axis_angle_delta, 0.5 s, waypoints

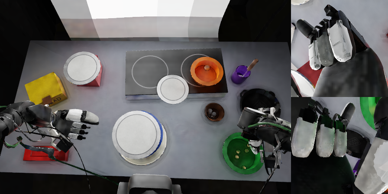R 264 -383 82, -6 20 -98, -29 93 21, 37, tips 43 103 67, 46 40 74, 26 75 5, 39 74 -10, 51 73 -28. L 346 199 121, 31 -94 -15, -6 14 -99, 22, tips 19 -96 76, 19 -47 77, 18 -73 13, 35 -73 3, 51 -72 -7. Camera 150 -8 870, 36 4 -93, 2 -100 -4

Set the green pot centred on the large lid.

right position: 0.0 0.0 -0.4; rotation: -0.05 0.41 -0.91 1.1; gripper: 4.3; thumb: 0.0 0.0 0.0; index: 0.0 0.0 0.0
left position: 7.4 5.1 -1.3; rotation: 0.00 0.00 1.00 33.7; gripper: 2.8; thumb: 0.0 0.0 0.0; index: 0.0 0.0 0.0; middle: 0.0 0.0 0.0
